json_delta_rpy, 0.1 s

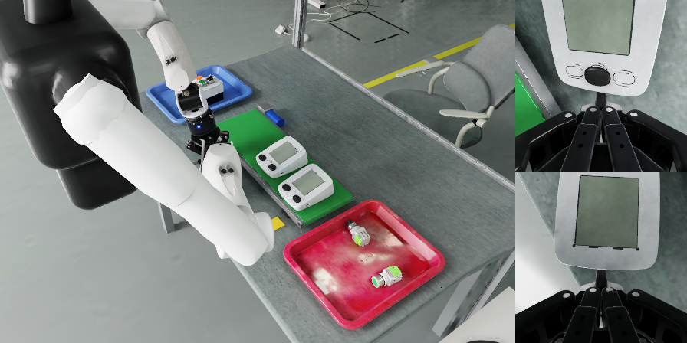R 238 -47 38, 0 27 -96, 89 -44 -12, 0. L 312 89 29, 16 -19 -97, -87 43 -23, 0. Camera -60 -775 870, 37 62 -69, 86 -52 0

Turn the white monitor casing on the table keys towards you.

{"right": {"position": {"x": 4.2, "y": -2.0, "z": -0.1}, "rotation": {"roll": -0.4, "pitch": -1.4, "yaw": 3.2}, "grip": 0.01}, "left": {"position": {"x": -2.6, "y": 0.4, "z": 0.7}, "rotation": {"roll": 0.0, "pitch": 0.6, "yaw": 3.2}}}
